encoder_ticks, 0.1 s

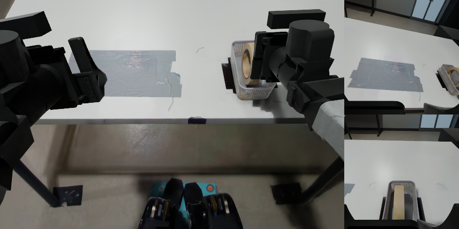R joints 9 107 95 -10 7 2, 555 -181 134, 93 3 -37, 3 -100 1, 53. L joints -3 81 87 -27 7 -12, 425 195 222, 92 -17 -36, -9 -97 24, 73. Camera 71 31 611, 58 1 -81, 0 -100 -1
2152,3266,3134,1932,2123,2074,53,2012,2975,3040,1739,2126,1908,73

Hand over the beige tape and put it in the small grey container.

2133,3157,3127,1793,2108,2073,66,2012,2975,3040,1739,2126,1908,74
